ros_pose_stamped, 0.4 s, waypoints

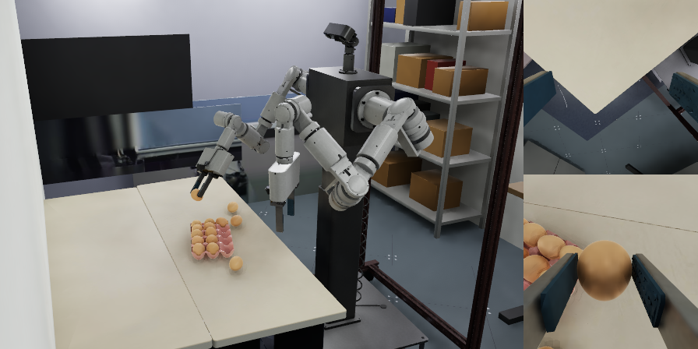R 552 -121 133, 60 31 -74, 32 -94 -14, 43. L 418 420 237, -4 -4 -100, -65 -76 6, 94. Camera 954 1672 870, -33 -88 -34, -94 35 0
right_pose: {position: {x: 0.5516, y: -0.1206, z: 0.1329}, orientation: {x: -0.923, y: -0.129, z: -0.341, w: 0.122}}
right_gripper: {position: 0.0429}
left_pose: {position: {x: 0.4176, y: 0.4202, z: 0.2367}, orientation: {x: 0.937, y: -0.347, z: -0.014, w: 0.024}}
left_gripper: {position: 0.0940}

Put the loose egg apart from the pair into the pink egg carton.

right_pose: {position: {x: 0.5438, y: 0.0277, z: 0.1157}, orientation: {x: -0.858, y: -0.219, z: -0.448, w: 0.124}}
right_gripper: {position: 0.0399}
left_pose: {position: {x: 0.4176, y: 0.4201, z: 0.2365}, orientation: {x: 0.937, y: -0.347, z: -0.014, w: 0.024}}
